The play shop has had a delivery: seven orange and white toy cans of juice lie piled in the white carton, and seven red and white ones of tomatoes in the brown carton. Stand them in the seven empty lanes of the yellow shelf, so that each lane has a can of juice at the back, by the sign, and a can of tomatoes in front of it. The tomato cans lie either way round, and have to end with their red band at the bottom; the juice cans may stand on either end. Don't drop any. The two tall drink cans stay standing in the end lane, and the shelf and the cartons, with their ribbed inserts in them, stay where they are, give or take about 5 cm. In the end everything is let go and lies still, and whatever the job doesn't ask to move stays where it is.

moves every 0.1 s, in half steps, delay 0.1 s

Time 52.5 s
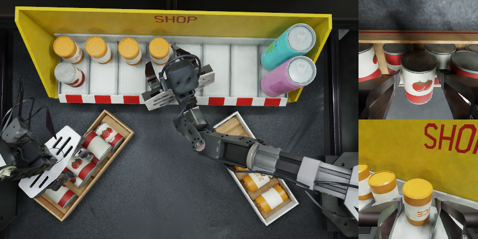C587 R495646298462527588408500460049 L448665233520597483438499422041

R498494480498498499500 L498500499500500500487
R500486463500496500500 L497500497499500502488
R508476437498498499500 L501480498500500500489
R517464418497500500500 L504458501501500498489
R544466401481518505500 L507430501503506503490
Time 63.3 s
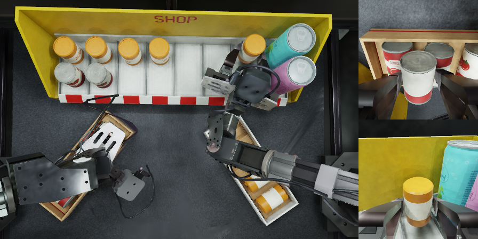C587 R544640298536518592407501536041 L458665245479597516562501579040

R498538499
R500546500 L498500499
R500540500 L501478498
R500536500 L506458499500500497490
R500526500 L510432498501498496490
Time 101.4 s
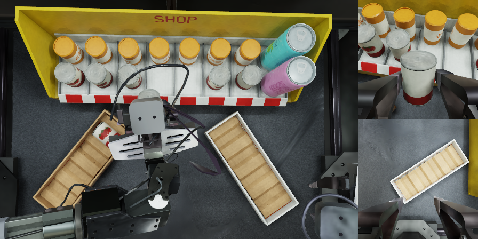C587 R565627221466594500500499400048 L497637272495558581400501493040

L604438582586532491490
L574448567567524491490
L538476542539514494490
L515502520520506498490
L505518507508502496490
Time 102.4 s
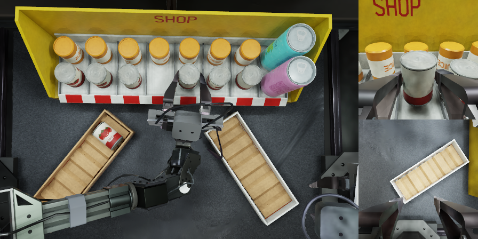C587 R565627221466594500500499400047 L511646284511519598401502510040

L503488500
L503480500
L503476500
L503476500
L502478501
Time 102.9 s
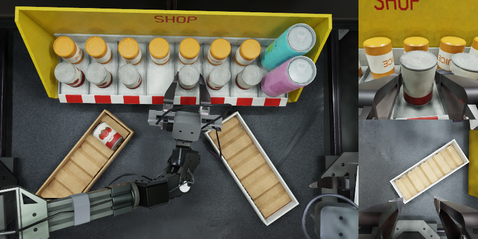C587 R565627221466594500500499400047 L511647284511518598401502510040

L503480500
L503482500
L502484501
L502486501
L502490501
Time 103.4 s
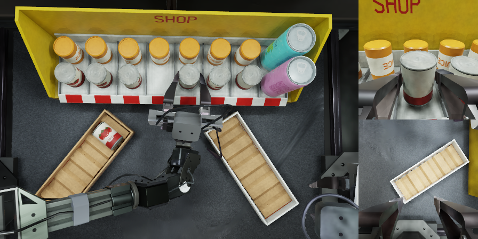C587 R565627221466594500500499400047 L511645284511517598401502511040

L501494498
L501496498
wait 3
L500510500499500502490
L500520500499500504490
L499526502
L497536500499500507490
L498536499498500509490
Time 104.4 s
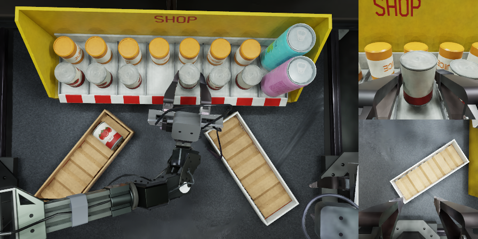C587 R565627221466594500500499400047 L511645284511517598401503510040

L499538502498500509490
L500532500499500507514
L500526500499502507507
L500522497
L501520496
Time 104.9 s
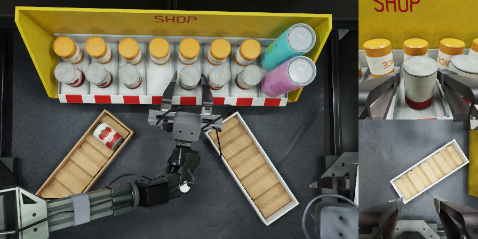C587 R565627221466594500500499400047 L511646284511517598401502511047

L498510477
L496500458
L488492433495498506500
L480486421491494505500
L452488423466476503500
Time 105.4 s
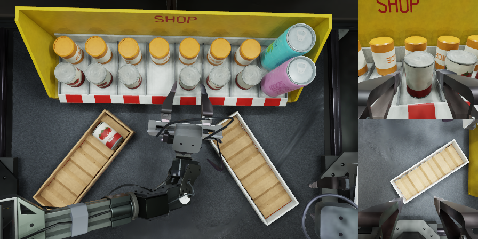C587 R565627221466594500500499400047 L510644275509520598400500509047

L427494431442462501500
L405510457420446493500
L393524476406436484500
L389542483401436475500
L389546483402438468500
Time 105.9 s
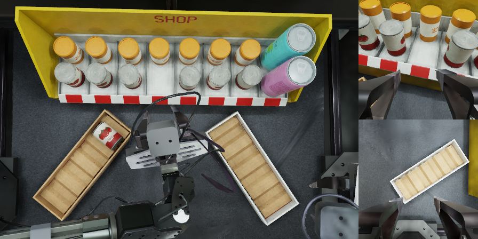C587 R565627221466594500500499400047 L491646264480571568405502470047

L395546473408442457500
L400544464413442451500
L407538456421444445500
L410536451428444443500
L433532452446458455500
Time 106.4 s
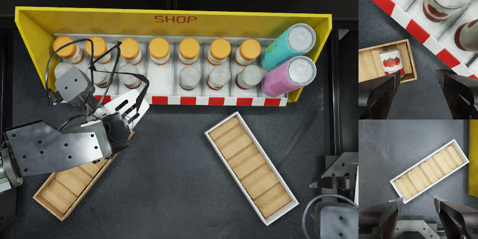C587 R565627221466594500500499400047 L469651258500600506428504431047

L454532452460468467500
L478552458476486485500
L490568471487494497500
L494566482492498504500
L493562486492500506500
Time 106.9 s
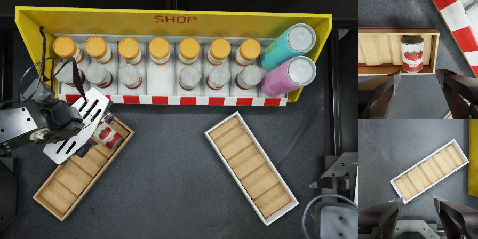C587 R565627221466594500500499400047 L464657252517598492438504422047

L493548489494500508500
L492538491494500508500
L492532491494500508500
L492532491494500508500
L492530491494500508500
L492530491495500506500
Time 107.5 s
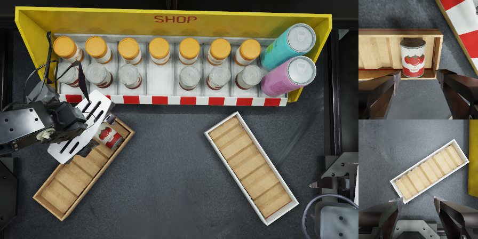C587 R565627221466594500500499400047 L463660252515598490438502422047

L495520493
L498512496
L500508497
L498504499
hold
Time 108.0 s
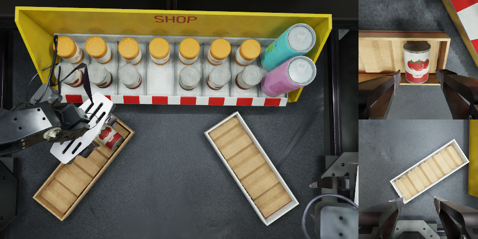C587 R565627221466594500500499400047 L463663251514598489438500422047

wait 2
L502514501
L502528501
L502538501
L500544500
L500538500
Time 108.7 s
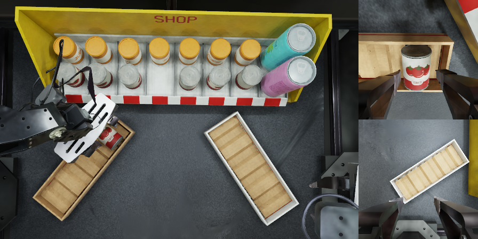C587 R565627221466594500500499400047 L463669251514598489438500422047

L498532499
L497520497
L498512499
L498506499500498500481
L498504499499500502481
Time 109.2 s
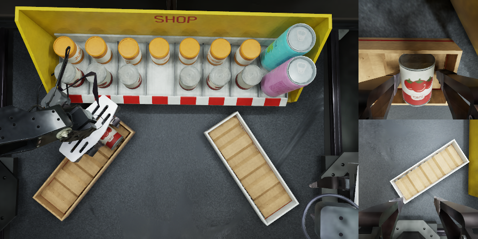C587 R565627221466594500500499400047 L463673251514598489438500422041

L498500499499500502487
L497500497499500502489
L503480497500500500489
L505458497500502500489
L507428488
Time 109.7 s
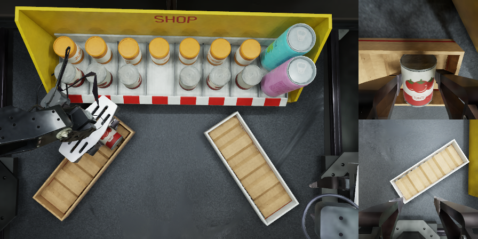C587 R565627221466594500500499400047 L462672250512599488437498422040

L511402483503504500490
L518380481509516508490
L523368485516526516490
L543370502534542531490
L556376518548554543490
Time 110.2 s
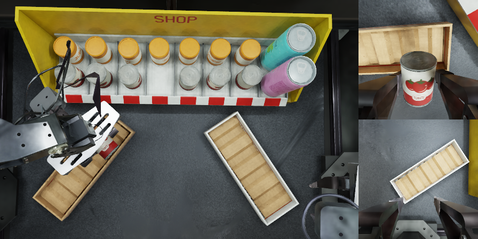C587 R565627221466594500500499400047 L465650247499600495427496432040

L570400532564558545490
L573420543572556545490
L579442553581552537490
L579456558588550529490
L577466564594548519490
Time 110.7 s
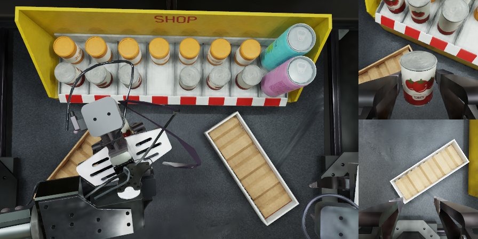C587 R565627221466594500500499400047 L480637255476582552406494467040

L574468564596548513490
L568470562596544504490
L561468561592542499490
L543474564572532498490
L527482567551522498490
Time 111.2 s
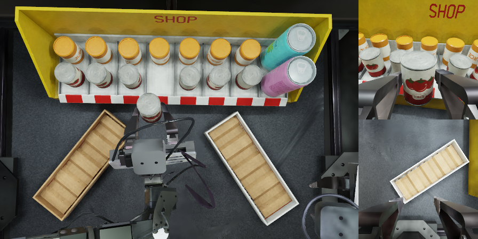C587 R565627221466594500500499400047 L493634268497529596400501497040

L511498580528510497490
L500514594513502497490
L499526580505500497490
L504532558504500495490
L508532525504502495490
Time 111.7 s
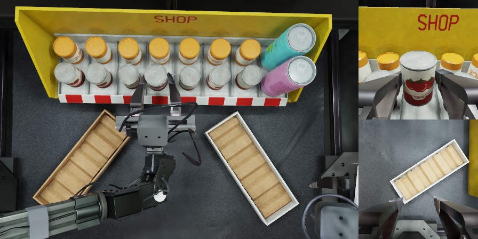C587 R565627221466594500500499400047 L494640284501519598400501501040

L507530504504502495490
L504518498
L503508497
L504496498
L503488500
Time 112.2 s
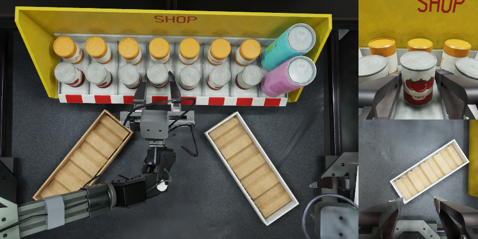C587 R565627221466594500500499400047 L495647285502519598400502502040

L503486500
L503486500
L503486500
L504486498
L503488500
L501488498
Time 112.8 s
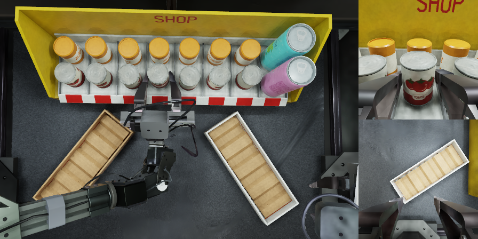C587 R565627221466594500500499400047 L495646285502518598400502502040

L501490498
L500492500
L500492500
L499494502
L500494500
L500494500
L500496500
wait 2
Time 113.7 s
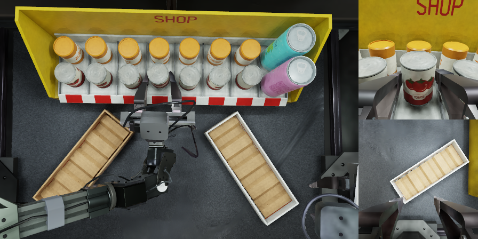C587 R565627221466594500500499400047 L495645285503517598400503502040

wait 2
L500506500500500503490
L500516500
L498522499498500506490
L497528500499500507490
L498530499499500507490
L500530500499500507490
L499524502499500507514
L499520502499500507508
L501516498
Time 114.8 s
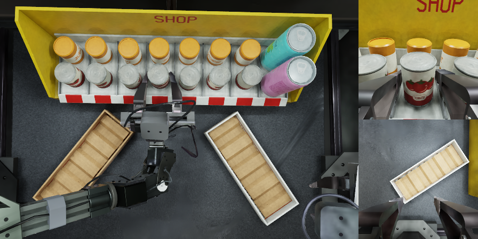C587 R565627221466594500500499400047 L495647284502518598400502502048

L500514497
L501502483
L503492466500502503500
L503482443
L502472429
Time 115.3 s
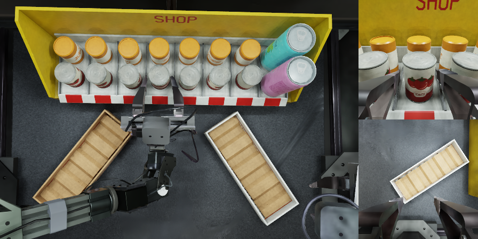C587 R565627221466594500500499400047 L495647280502518598400500502048

L498460418
L496456411
L496450411500500497500
L499446413
L498456431
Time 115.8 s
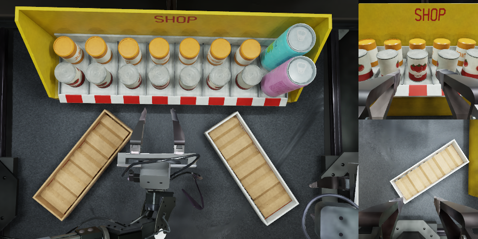C587 R565627221466594500500500400047 L495638261503517598400499504048

L498464443
L497480469498498499500
L496488486
L500492497
L501492498
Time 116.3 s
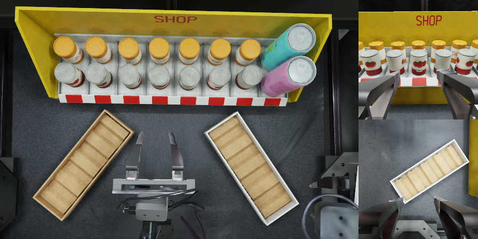C587 R565627221466594500500500400047 L494635253503517598400499503048

L502492501
L502492501
L502492501
L502494501
L503494500
L502496501
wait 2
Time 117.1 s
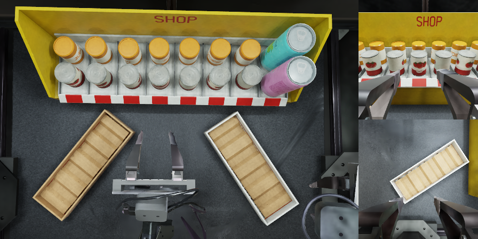C587 R565627221466594500500500400047 L494634253503518598400500503048

hold
hold
hold
hold
hold
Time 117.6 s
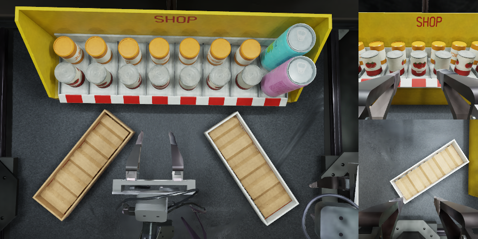C587 R565627221466594500500500400047 L494634253503518598400500503048

hold
hold
hold
hold
hold
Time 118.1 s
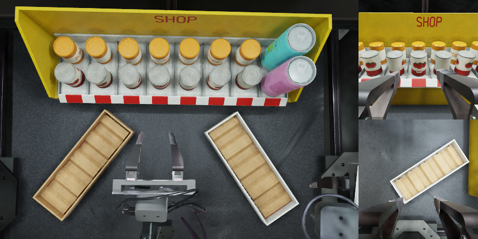C587 R565627221466594500500500400047 L494634253503518598400500503048

hold
hold
hold
hold
hold
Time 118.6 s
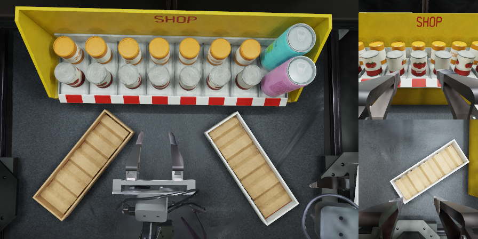C587 R565627221466594500500500400047 L494634253503518598400500503048

done
